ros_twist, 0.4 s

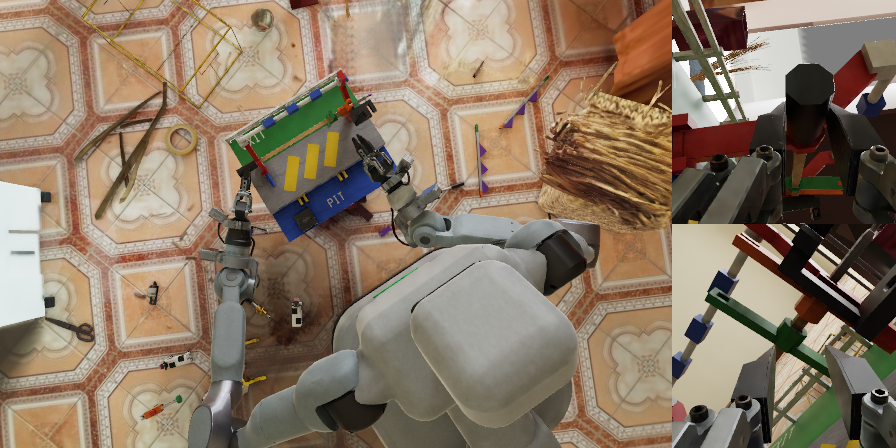R 421 -109 413, 99 9 12, 15 -61 -78, 30. L 508 168 417, 74 -67 10, -14 0 99, 22. Camera 223 91 1533, 4 -3 -100, -56 -83 0

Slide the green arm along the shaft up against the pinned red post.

right_twist: {linear: {x: 0.044, y: 0.018, z: 0.003}, angular: {x: 0.66, y: 0.07, z: 0.18}}
right_gripper: {position: 0.029}
left_twist: {linear: {x: 0.000, y: 0.000, z: 0.000}, angular: {x: 0.00, y: 0.00, z: 0.00}}
left_gripper: {position: 0.000}
